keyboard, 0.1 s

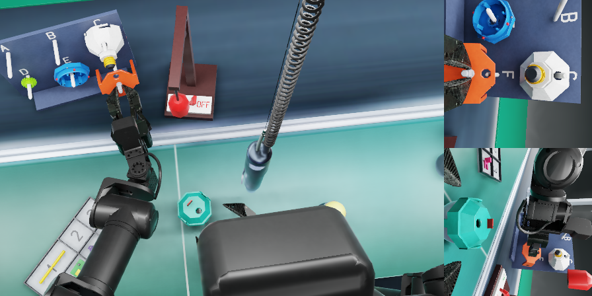R -41 1162 183, -76 17 63, 64 -1 77, 95. L -243 1117 479, -29 24 92, 95 0 30, 14. Camera 1217, 0 96 29, 100 0 0

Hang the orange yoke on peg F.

L> a1 w3 x14
